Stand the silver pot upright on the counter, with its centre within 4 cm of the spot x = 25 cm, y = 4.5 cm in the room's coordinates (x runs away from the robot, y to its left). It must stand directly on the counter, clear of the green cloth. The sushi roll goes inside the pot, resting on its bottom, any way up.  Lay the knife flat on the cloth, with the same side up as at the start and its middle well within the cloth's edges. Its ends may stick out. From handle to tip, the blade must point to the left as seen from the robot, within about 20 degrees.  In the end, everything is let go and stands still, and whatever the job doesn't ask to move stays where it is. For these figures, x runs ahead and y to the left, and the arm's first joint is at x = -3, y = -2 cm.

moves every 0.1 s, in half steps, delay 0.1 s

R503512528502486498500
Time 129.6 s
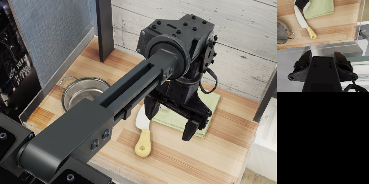C555 R511625323487598486418498557056

R503524554504472494500
R504538582510446493500
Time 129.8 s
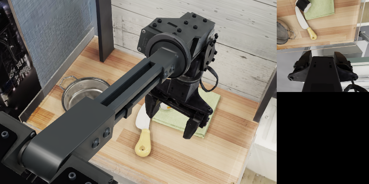C555 R511625325489599487416497554056

R499550600512426493500
R499556602512422493500
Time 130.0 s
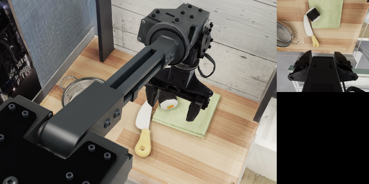C555 R512628334493599492406496535056

R497560600512424493500
R494566570508442496500
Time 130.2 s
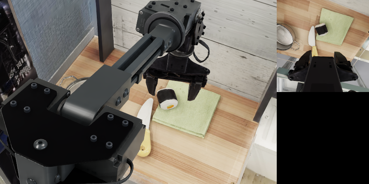C555 R513632345497600497400497508056

R494570544504460498500
R495546520500480498500
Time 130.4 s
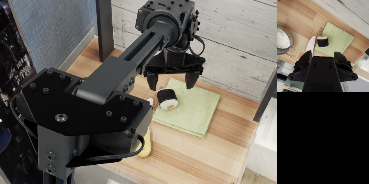C555 R513638351499600500401499489056

R496520508500494498500
R494506504
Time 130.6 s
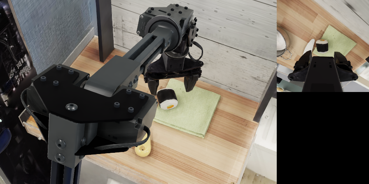C555 R513641352499600500401499485056

R496504504
R496504502
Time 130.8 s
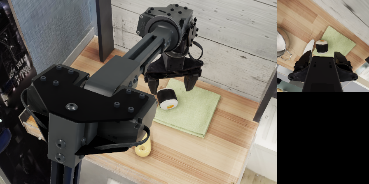C555 R513641353499600501401499485056

R496506502
R494504502
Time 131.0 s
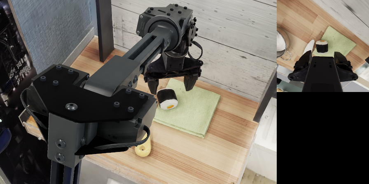C555 R513641353499600501401499485056

R496502502
hold
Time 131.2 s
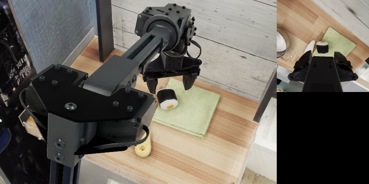C555 R512641353500600501401500484056

hold
hold
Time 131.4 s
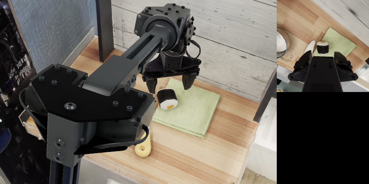C555 R512641353500600501401500484056

R500530498
R498558498
R496558494
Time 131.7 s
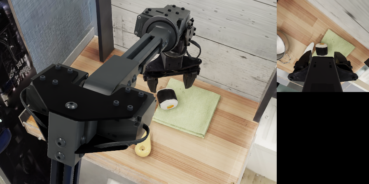C555 R513644354501600504401502484056

R495548490494498504500
R496524496496498502460
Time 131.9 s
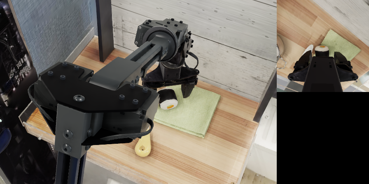C555 R512649354501600502401501484056

R498510498498500500460
R498504498498500500460
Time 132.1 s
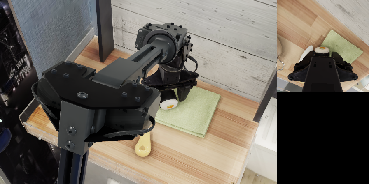C555 R512651354500600502401501483043

R498504498500502502469
R498504498500502502469
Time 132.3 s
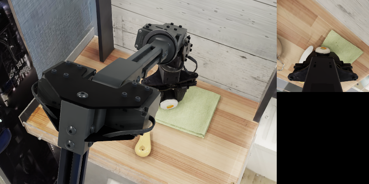C555 R512651354500600502401501483031

R500502498498500500470
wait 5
R502474504
R504446508
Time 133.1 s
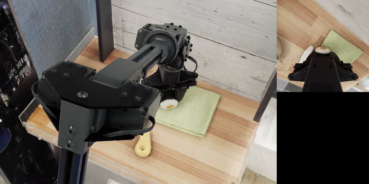C555 R512651354500600502401501483031

R468432506502510500490
R433422509506518498490
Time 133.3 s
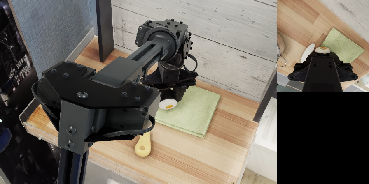C555 R512650353498600498402498483031

R396440501506524496490
R374464496506530496490
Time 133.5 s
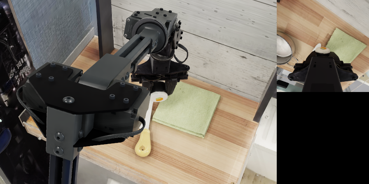C555 R505644353498600498400498495031

R372482491506526498490
R376484494508524496490
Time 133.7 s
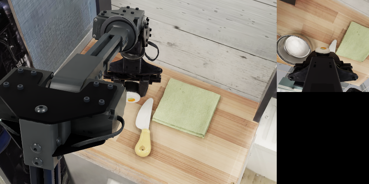C555 R493643352498600496400498509031

R404492495508516496490
R428502498508504498490
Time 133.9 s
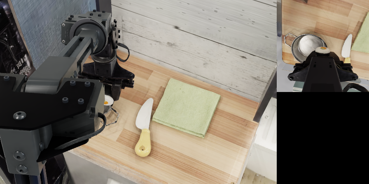C555 R482644350499600496402499519031

R464498502506502498490
R488488505
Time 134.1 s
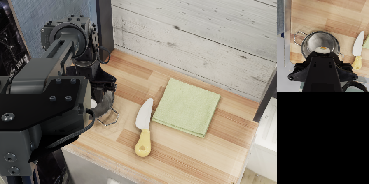C555 R476646350499600497402500521031

R500486504
R502486506
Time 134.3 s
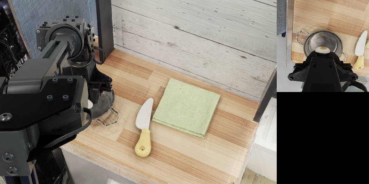C555 R475646350499600497402500521031

R502486506
R502486504
R502490502
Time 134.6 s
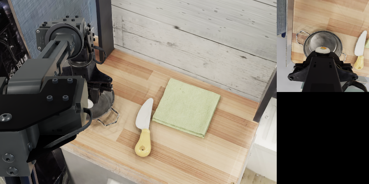C555 R475645350499600497402500521031

R500494502
hold
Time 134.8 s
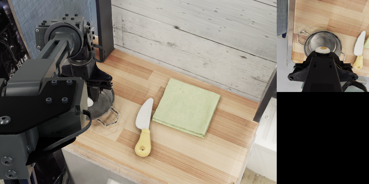C555 R475644350500600499402500521031

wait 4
R500526500
R498554498
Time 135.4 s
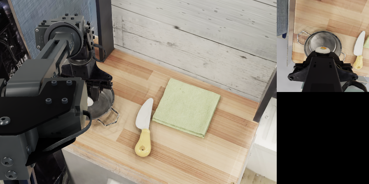C555 R475644351500600500402500521031

R498556492
R499550490492500500490
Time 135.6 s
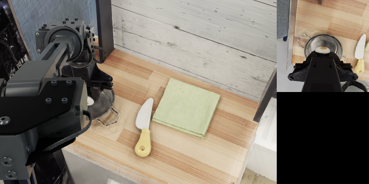C555 R475646352500600505402499521031

R499538490492500500517
R501526490492500502517
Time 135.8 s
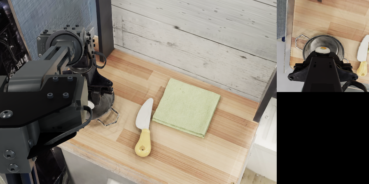C555 R475649352500600504402499521032

R500518492494500502514
R500516492494500502500
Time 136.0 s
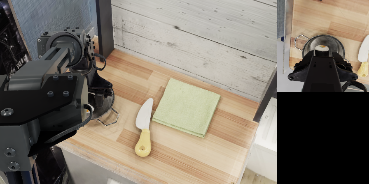C555 R475650351500600504402499521045

R500516492494500500500
R500518494494500500500
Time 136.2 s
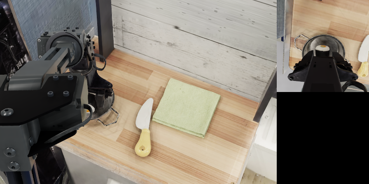C555 R475650351500600504402499521046

R500514494
R500508496
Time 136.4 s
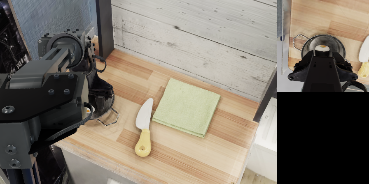C555 R475651351500600502402500521046

hold
hold
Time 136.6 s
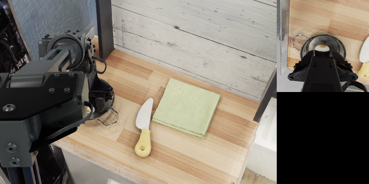C555 R475652351500600501402500521046

hold
R504466504
R507432510
R547426486502490500500
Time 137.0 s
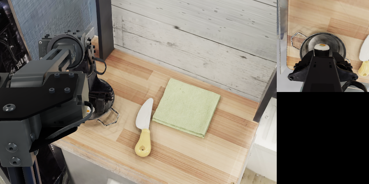C555 R475651349500600498402500521046

R588426464506480500500
R619452442508484500500
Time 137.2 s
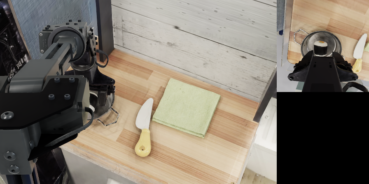C555 R478646349500600498401500512046

R630482429506486500500
R601512443504492500500
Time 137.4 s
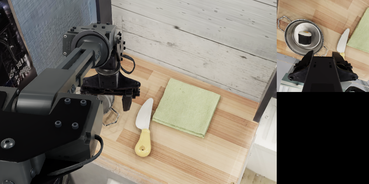C555 R490643342500600497400500502046

R572526464506498498500
R535514482
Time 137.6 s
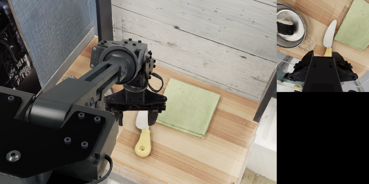C555 R499645337500600498400500498046

R514500493
R506494500
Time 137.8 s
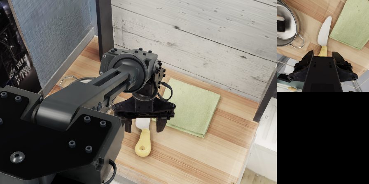C555 R501647335501600499400501498046

R504494502
R504492502
R504492502
R504496500
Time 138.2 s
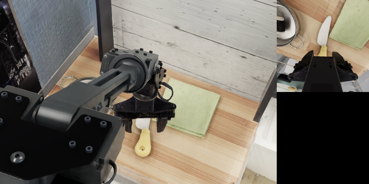C555 R501647335501600499400501498046

hold
hold
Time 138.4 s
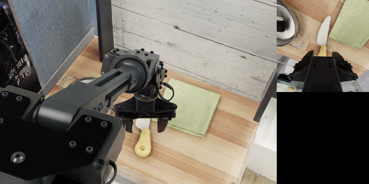C555 R501647335501600499400501498046

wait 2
R498526498
R498550498
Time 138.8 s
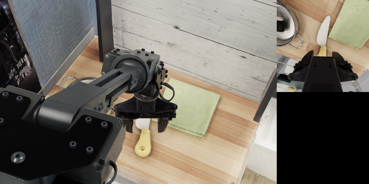C555 R502647336501600500400501498046

R496552492
R495548490494500504500
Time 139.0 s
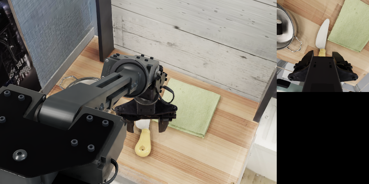C555 R502649336502600504400502498046

R496530492494500502460
R496518494494500502460
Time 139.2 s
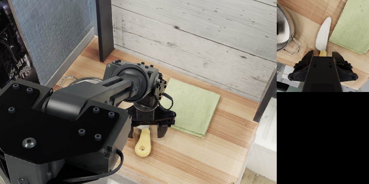C555 R502653336501600503400501498040

R498512496496500502467
R498510496496500500481
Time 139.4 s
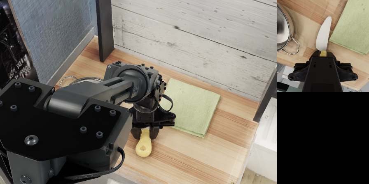C555 R502654335501600503400501498019

R498510496496500500481
R498510496496500502481
